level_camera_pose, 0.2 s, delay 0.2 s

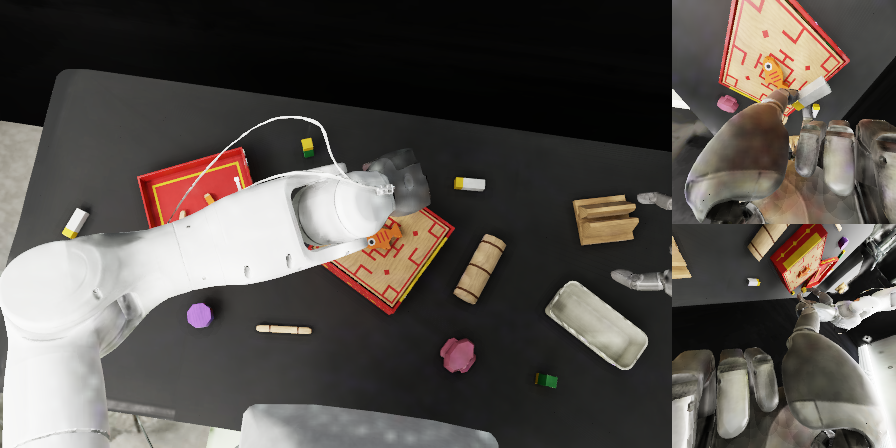R 407 792 125, -59 76 25, -40 -1 -92, 96, tips -63 -41 197, -66 -156 195, -26 -77 96, -8 -80 90, 10 -87 79. L 89 891 201, -9 99 9, 73 0 68, 14, tips -43 84 190, -43 107 192, -25 79 99, -6 81 93, 14 87 84. Camera 1030, 0 98 19, 100 0 0
R602698281441576525460499408096t500500500i500500500m500500500r500500500l500500500 L522723300491599509573500568014t500500500i500500500m500500500r500500500l500500500

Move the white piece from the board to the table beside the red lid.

L522718300491599509573500568000
